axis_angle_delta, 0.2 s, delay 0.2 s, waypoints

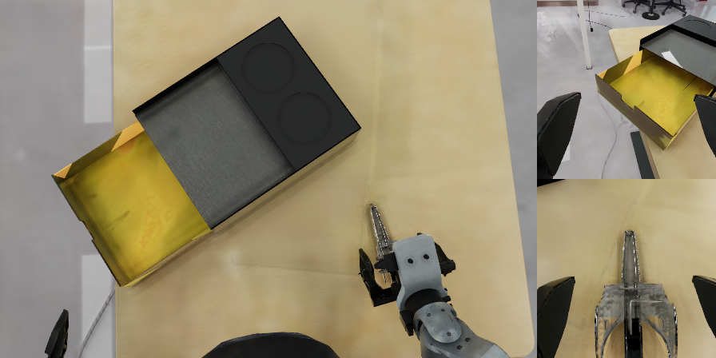R 184 -177 52, 72 11 -69, 15 -99 -1, 81. L 148 288 181, 91 -31 -26, -31 -95 4, 82. Camera 149 5 859, 19 -2 -98, -10 -99 0

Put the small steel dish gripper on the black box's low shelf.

right position: -0.2 0.1 -1.2; rotation: -0.57 0.62 0.54 0.7; gripper: 7.8
